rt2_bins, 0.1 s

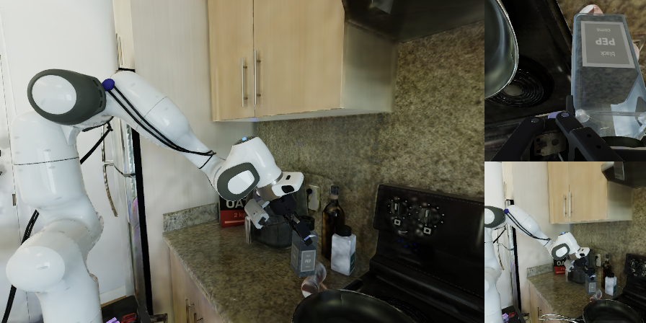R 558 -253 209, 46 -23 -86, 45 89 0, 59. Camera 25 -647 530, 61 78 -14, 79 -62 -2

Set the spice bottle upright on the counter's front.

0 119 132 122 127 128 130 202
